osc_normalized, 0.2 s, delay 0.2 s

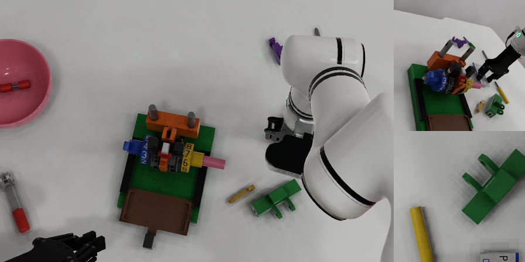R 387 -166 22, 0 0 -100, 37 93 0, 39. L 233 134 172, 36 -77 -53, -48 -64 60, 15. Camera 102 9 1035, 30 -3 -95, -9 -100 0

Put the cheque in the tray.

[0.000, 0.019, 0.008, -0.004, 0.002, -0.223, 1.00, 0.000, 0.000, 0.000, 0.000, 0.000, 0.000, 0.54]
